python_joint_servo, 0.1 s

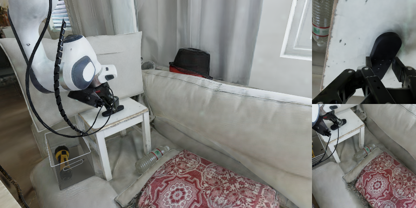R joints 20 51 -4 -120 -9 193 22, 588 194 311, 35 11 -93, -8 99 9, 38. Camera 138 -422 692, 70 56 -45, 59 -80 -7
arm.servo_j([0.352, 0.887, -0.069, -2.099, -0.151, 3.369, 0.390])
arm.gripper.move(0.038)

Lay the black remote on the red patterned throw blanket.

arm.servo_j([0.251, 0.763, -0.038, -2.236, -0.183, 3.374, 0.333])
arm.gripper.move(0.000)
